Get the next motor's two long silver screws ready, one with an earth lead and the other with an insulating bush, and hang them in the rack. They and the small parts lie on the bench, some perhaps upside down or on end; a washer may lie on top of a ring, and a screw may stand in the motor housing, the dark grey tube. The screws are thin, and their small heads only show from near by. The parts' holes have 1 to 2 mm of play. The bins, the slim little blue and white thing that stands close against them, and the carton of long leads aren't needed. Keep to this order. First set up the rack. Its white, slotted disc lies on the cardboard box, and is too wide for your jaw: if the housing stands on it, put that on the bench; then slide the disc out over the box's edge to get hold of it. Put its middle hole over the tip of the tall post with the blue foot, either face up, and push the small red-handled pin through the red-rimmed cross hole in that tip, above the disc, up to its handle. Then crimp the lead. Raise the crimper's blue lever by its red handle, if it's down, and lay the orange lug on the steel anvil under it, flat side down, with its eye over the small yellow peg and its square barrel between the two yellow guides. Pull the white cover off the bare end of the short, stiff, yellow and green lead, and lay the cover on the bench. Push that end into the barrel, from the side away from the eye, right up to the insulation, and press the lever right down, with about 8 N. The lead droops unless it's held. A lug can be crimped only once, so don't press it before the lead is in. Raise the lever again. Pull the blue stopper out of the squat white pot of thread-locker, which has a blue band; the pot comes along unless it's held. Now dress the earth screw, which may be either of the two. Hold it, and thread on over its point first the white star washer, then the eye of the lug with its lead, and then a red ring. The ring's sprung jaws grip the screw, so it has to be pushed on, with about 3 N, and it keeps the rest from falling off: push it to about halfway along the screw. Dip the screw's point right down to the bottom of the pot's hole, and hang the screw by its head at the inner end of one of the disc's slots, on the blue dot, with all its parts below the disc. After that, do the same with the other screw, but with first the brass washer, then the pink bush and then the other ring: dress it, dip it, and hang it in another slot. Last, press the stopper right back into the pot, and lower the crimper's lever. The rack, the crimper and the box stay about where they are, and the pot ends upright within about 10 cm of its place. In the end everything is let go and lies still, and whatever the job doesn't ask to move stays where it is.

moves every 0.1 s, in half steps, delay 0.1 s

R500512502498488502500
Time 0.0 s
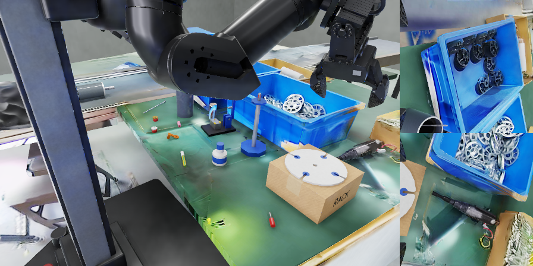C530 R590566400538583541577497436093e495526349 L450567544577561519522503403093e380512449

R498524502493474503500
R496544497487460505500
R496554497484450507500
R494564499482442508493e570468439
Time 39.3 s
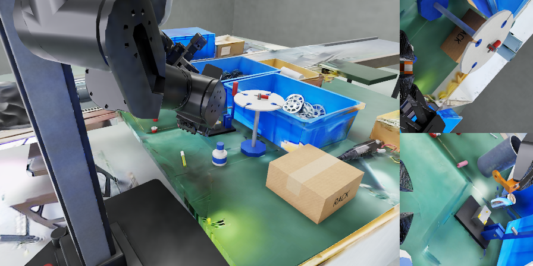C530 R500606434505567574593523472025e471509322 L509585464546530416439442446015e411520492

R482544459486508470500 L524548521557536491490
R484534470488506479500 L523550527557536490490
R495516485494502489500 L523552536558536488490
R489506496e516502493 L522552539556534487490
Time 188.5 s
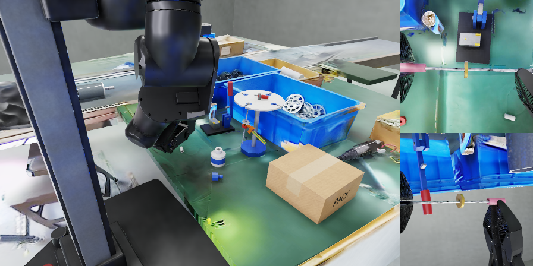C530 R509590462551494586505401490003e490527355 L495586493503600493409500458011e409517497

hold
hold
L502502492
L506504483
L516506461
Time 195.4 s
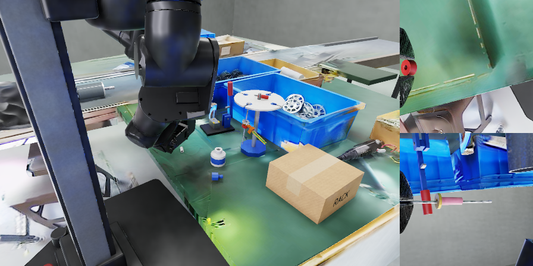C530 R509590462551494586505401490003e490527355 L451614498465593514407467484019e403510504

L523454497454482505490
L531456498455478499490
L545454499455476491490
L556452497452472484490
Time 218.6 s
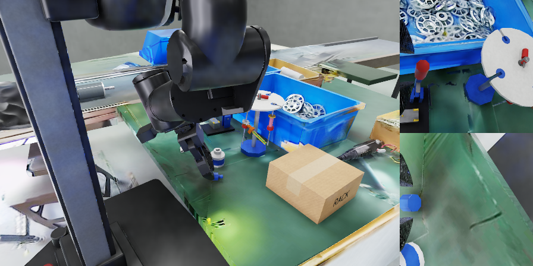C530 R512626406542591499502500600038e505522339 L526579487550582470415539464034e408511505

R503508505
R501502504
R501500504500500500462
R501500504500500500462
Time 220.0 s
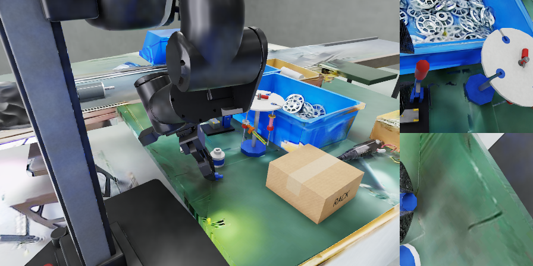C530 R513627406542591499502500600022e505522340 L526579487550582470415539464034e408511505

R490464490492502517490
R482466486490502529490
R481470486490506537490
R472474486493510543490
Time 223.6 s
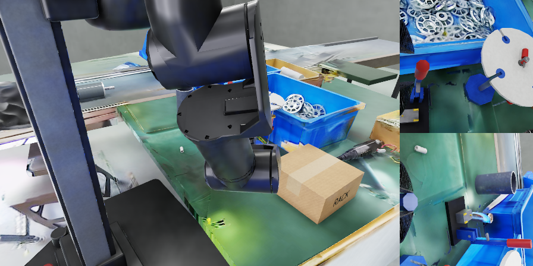C530 R516610427484542590599500517022e501517329 L526579487550582470415539464034e408511505

R498512502
R498514502
R498516502
R498516502
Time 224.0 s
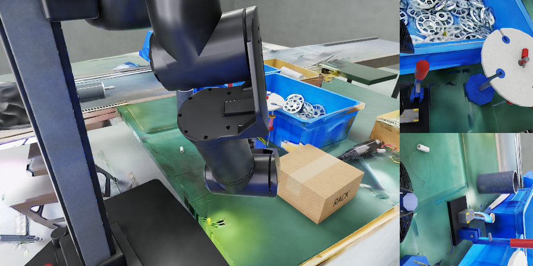C530 R516612427484541590599500517022e502519331 L526579487550582470415539464034e408511505

R496512499
R496510499
R496510497
R496510497
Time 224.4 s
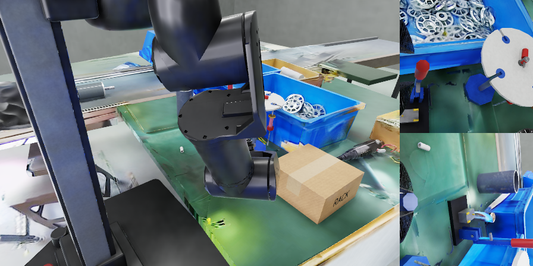C530 R516613428484540590599500517022e502520333 L526579487550582470415539464034e408511505

R495510495
R495508495
R495508495
R495508495
R495508493
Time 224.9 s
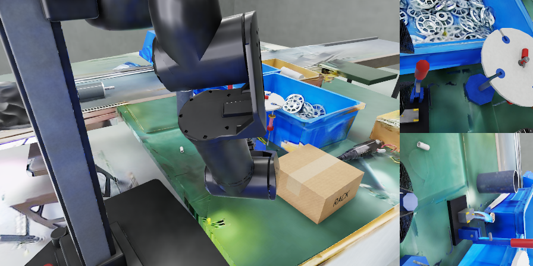C530 R516613429484540590599500517022e502520334 L526579487550582470415539464034e409512505

R495508493
R495508493
R495508493
R495508493
R495508493
R497504495 L507510495
R498500498 L513522488
R498500498498500502517 L517528485500502500500
R499500496498500500517 L519530488
R498500498500500500515 L518526493
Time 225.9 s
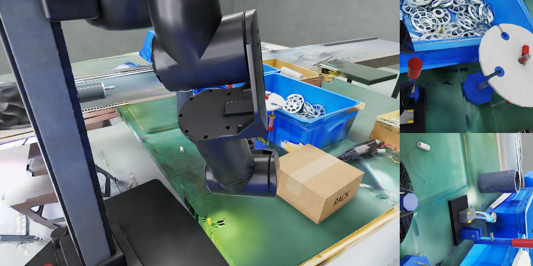C530 R516614428484542589599500517027e502519333 L528583485550582470415539465034e411513503

R500496502502500500507 L513522495
R502488492 L503512495501500496500
R505476485 L495504495
R505470466 L481504494504500493500
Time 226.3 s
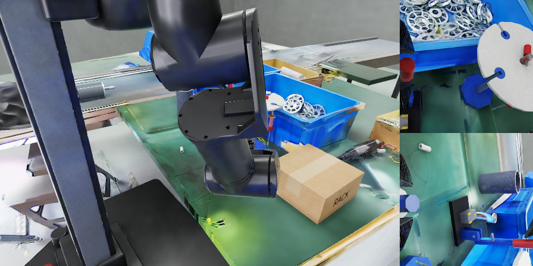C530 R516613427484542590599501517038e502518331 L530586483551581470415540465034e412515502

R504466460 L476500497507500487500
R504458460 L465506491507500487500
R504452462 L461508490507500487500
R503454468 L459510489507500487500
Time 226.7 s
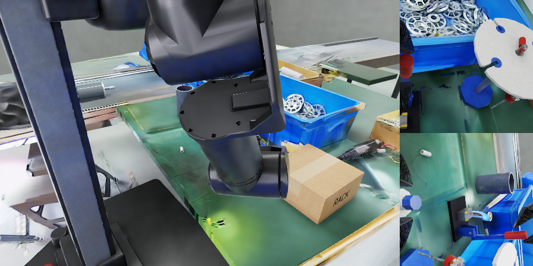C530 R518605420484542590599501517038e503512322 L527586481559576473420550467034e405513501

R501460474 L459512489504502489500
R501476486 L461516490504502489500
R499490496 L463518490506500489500
L461520490506500489500
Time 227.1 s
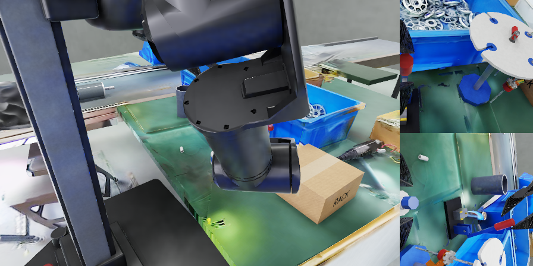C530 R518599416484542590598501517038e504507316 L521587479567571476426559469034e397510500

L462520488507500487500
L463524490507500487500
L464526488506500489500
L463528490506500491500
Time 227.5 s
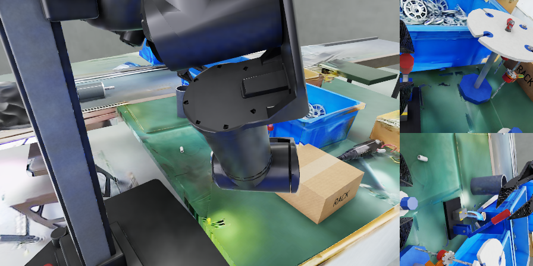C530 R518599416484542590598501517038e503507315 L516589477574564480433569472034e391508498

L463530490506500489500
L465532491506502489500
L465534491506502489500
L471534494504500489500e488506477
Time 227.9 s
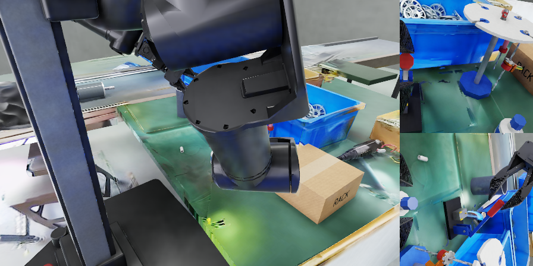C530 R518599416484542590599501517038e503507315 L510593475580557482441577476034e388507496

L471534492504500489500e491510474
L475534495506498489500
L477534495506498489500
L477536493505500487500
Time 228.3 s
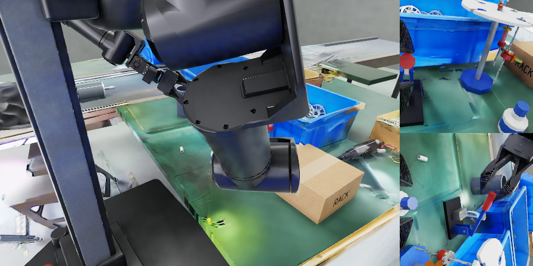C530 R518599416484542590599501517038e503507315 L506598473586549484449583479034e387509492

L479538494505500487500
L482538496506500489500
L484538497506500489500
L488536498506500489500
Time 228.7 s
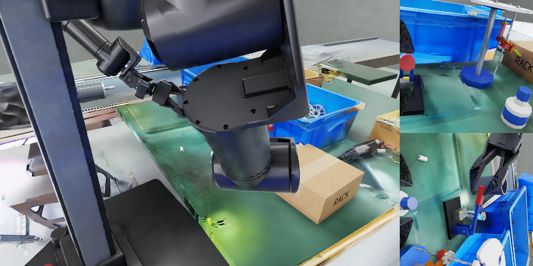C530 R518599416484541590599501517038e503507315 L503605472591540486458589483034e389513488

L490534498506500489500
L494528501504500489500
L494528501504500493500
L496524501503500495500
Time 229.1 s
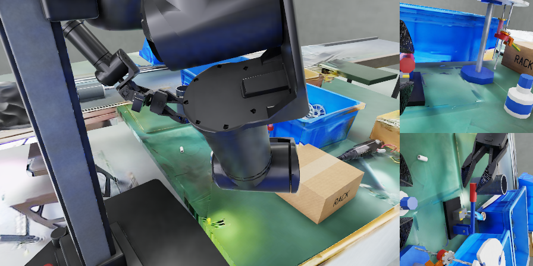C530 R518599416484541590599501517038e503507315 L501610471594533487466593486034e393517485

L498520502503500495500
L498512502
L500506502
hold
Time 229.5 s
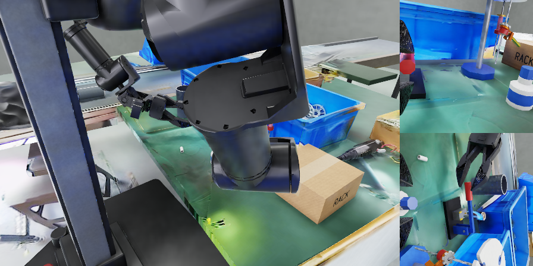C530 R518599416484541590599501517038e503507315 L500613471595530488469594487034e396519483

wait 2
L500504502
L497502504
L495502503
L483494505
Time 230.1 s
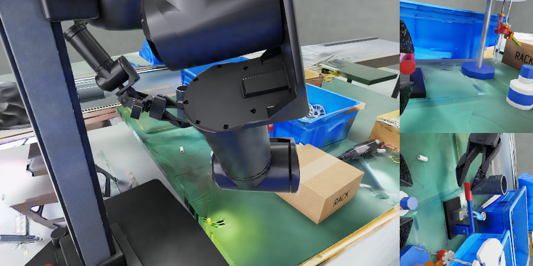C530 R518599416484541590599501517038e503507315 L500613471595530488469594487034e396519483

L472486506
L453480509
L443476510
L441480510
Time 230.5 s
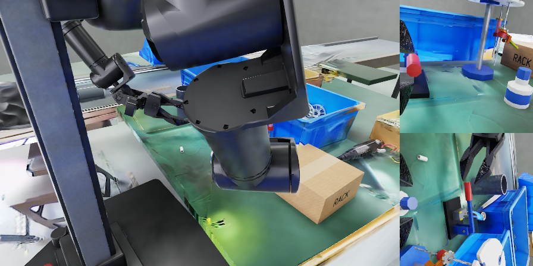C530 R518599416484541590599501517038e503507315 L494610472595530488469594487034e392516484

L449482510
L472488508
L489496506
L501498504
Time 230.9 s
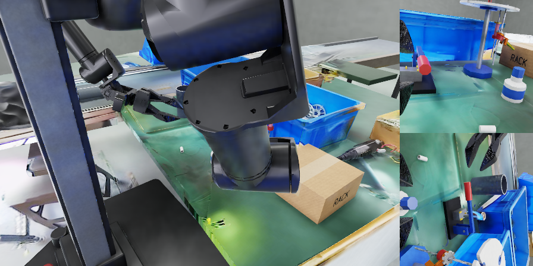C530 R518599416484541590599501517038e503507315 L486608472595530487468594487034e386512486

L501498504
L499498504
L499498504
hold
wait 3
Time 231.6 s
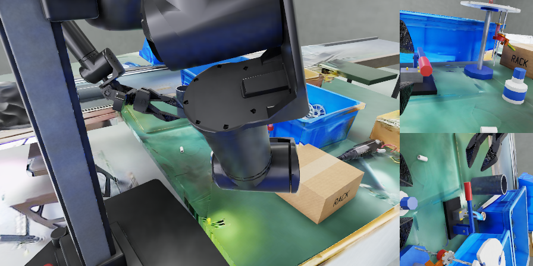C530 R518599416484541590599501517038e503507315 L486607473595530488469594487034e386511486

hold
hold
hold
hold
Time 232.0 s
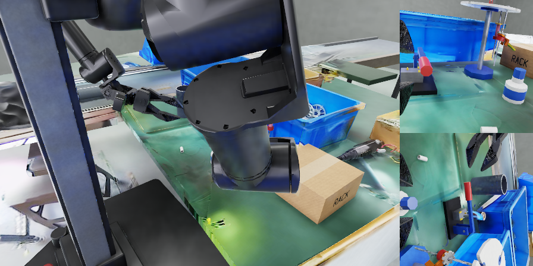C530 R518599416484541590599501517038e503507315 L486607473595530488469594487034e386511486

hold
hold
hold
hold
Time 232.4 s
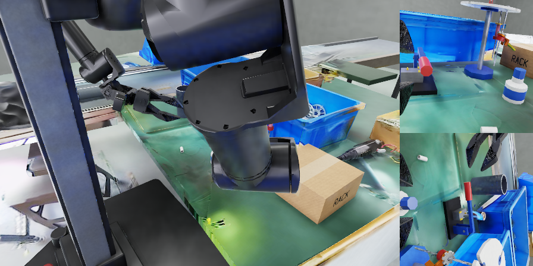C530 R518599416484541590599501517038e503507315 L486607473595530488469594487034e386511486

hold
hold
hold
hold
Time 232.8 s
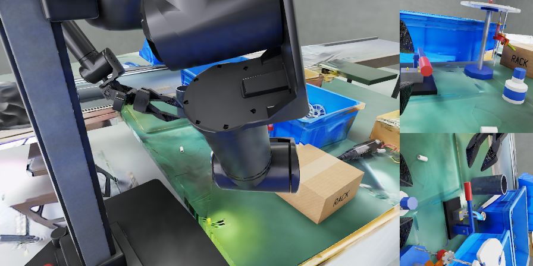C530 R518599416484541590599501517038e503507315 L486607473595530488469594487034e386511486

done
